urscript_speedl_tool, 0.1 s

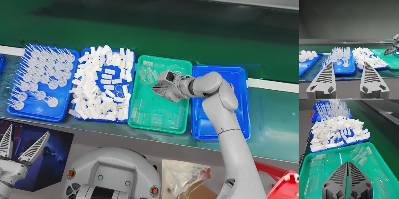R 31 904 262, -53 82 22, 38 0 92, 4. L -417 775 66, 18 37 91, 98 -1 -19, 119. Camera 947, 1 97 23, 100 -1 0

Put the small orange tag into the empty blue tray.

speedl(in_tool([0.002, 0.005, -0.010, 0.00, 0.00, 0.00]), a=5) # right
rq_move(250) # right
speedl(in_tool([0.000, 0.000, 0.000, 0.00, 0.00, 0.00]), a=5) # left
rq_move(3) # left
